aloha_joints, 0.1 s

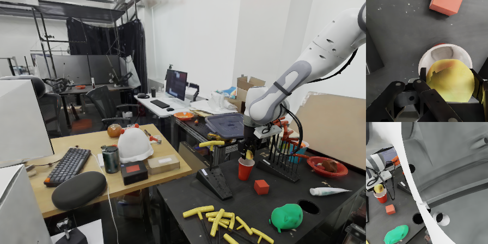R joints -22 51 8 -99 -13 148 7, 625 -153 134, -2 1 -100, 25 97 0, 57. Camera 251 600 611, 71 -61 -36, -65 -76 1
[-0.389, 0.883, 0.143, -1.728, -0.234, 2.585, 0.126, 0.65]

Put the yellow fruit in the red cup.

[-0.380, 0.929, 0.130, -1.723, -0.239, 2.651, 0.137, 0.19]
